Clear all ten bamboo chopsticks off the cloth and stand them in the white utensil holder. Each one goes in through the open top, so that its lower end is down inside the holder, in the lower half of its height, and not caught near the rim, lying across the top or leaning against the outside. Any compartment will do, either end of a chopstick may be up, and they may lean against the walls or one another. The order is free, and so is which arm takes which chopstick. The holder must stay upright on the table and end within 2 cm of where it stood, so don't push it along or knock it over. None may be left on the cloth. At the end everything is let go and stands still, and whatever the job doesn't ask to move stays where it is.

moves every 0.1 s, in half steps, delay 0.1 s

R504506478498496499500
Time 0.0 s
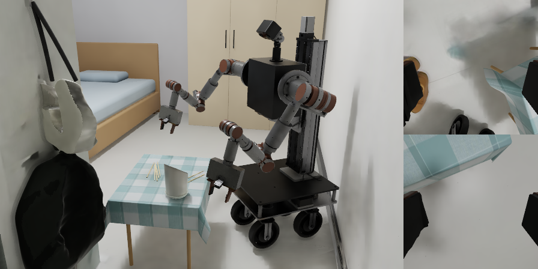C520 R444695797475596492416482552072e498670853 L518695585477597491417485553072e575676630

R509514463496494499500
R517522425485486499500
R522530399480478497500
R529538385474468497487
R529540379467462497487
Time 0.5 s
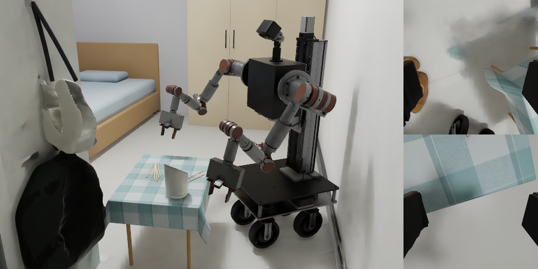C520 R447700774477593472408489537064e502674846 L518695585477597491417485553072e575676630

R532546382466460494481e530520481
R530546381466460494485e525518477
R528552387468462495482
R528558387470464495485
R525560407478474496495
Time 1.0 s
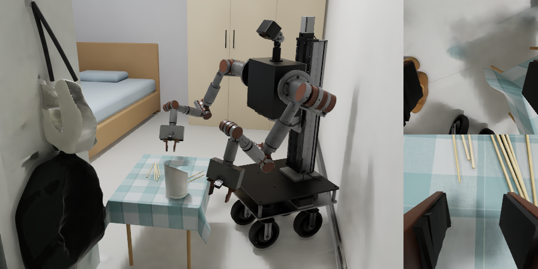C520 R454711745495581441400497505036e508679839 L518695585477597491417485553072e575676630

R522560421484482496500
R514552454493490495500
R508544477
R505526493
R504510499
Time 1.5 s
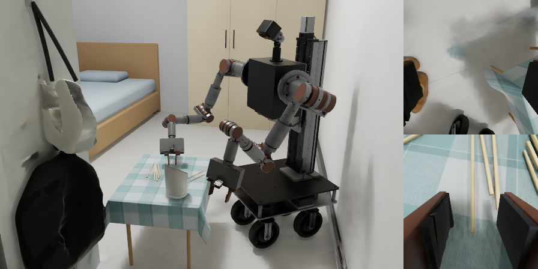C520 R458723730504574432400500493033e511681830 L518695585477597491417485553072e575676630

R503506503
R501504504
R501506503
R501506503
R501504503
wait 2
R502508494500498500490
R502514488500496500490
R502512490
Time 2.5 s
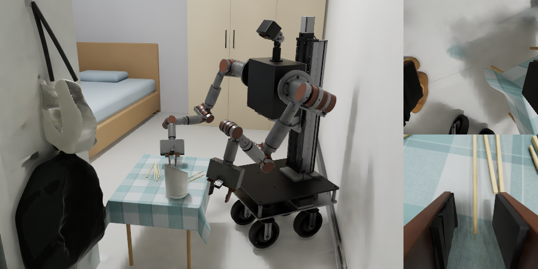C520 R458725729506574433400500492025e512681829 L518695585477597491417485553072e575676630

R500508494
R501504498
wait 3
R500502500
R499502497
R499502497
